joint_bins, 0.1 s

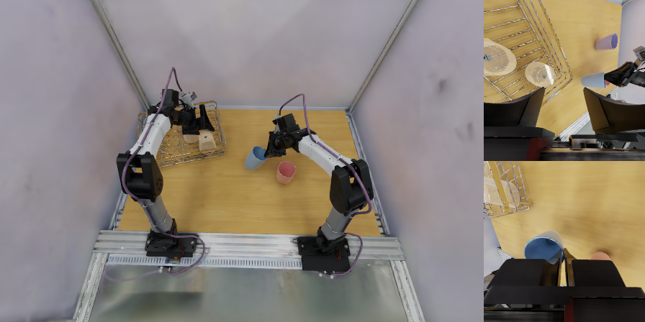R joints 24 101 78 -34 -14 27, 362 -80 124, 38 43 -82, 11 -90 -43, 4. L joints -2 105 95 -44 34 -10, 434 194 197, 47 -56 -68, -20 -82 54, 86. Camera -170 16 945, 52 1 -86, 3 -100 0

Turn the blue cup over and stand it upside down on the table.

125 120 114 145 117 139 0 129 123 116 138 140 121 254
